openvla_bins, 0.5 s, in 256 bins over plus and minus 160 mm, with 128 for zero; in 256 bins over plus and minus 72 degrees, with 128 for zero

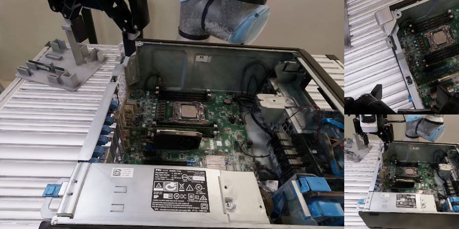R -108 -111 318, -4 67 75, 92 31 -23, 88. Camera 392, 5 -69 -72

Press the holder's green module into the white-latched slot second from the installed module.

33 91 183 124 168 171 255
